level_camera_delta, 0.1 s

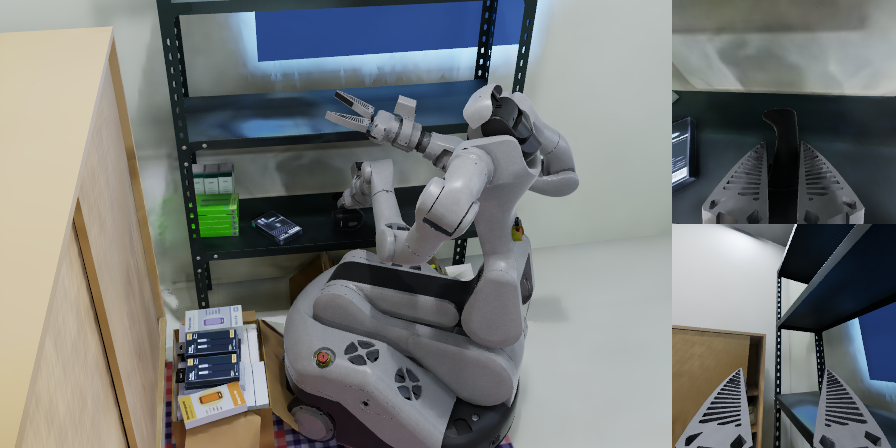R -5 796 1719, -93 -34 17, 18 0 98, 118. L 41 1255 1933, -22 72 66, 96 6 26, 48. Camera 1710, 0 56 83, 100 0 0

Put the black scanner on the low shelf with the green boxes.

R500500500500500500501 L501502505500500501462
